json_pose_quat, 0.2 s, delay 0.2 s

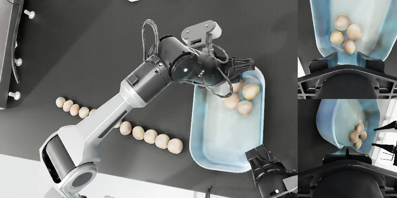R 206 -106 70, 71 41 -58, 48 32 82, 0. L 368 -26 71, 14 -13 -98, -10 98 -15, 44. Camera 172 -218 693, 19 53 -83, 12 -85 -52
{"right": {"position": [0.206, -0.106, 0.070], "rotation": [0.238, 0.431, 0.776, 0.394], "gripper": 0.000}, "left": {"position": [0.368, -0.026, 0.071], "rotation": [0.068, -0.053, 0.994, -0.070], "gripper": 0.044}}

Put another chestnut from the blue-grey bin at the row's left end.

{"right": {"position": [0.204, -0.107, 0.067], "rotation": [0.231, 0.435, 0.778, 0.390]}, "left": {"position": [0.367, -0.025, 0.033], "rotation": [0.043, -0.053, 0.997, -0.048], "gripper": 0.043}}
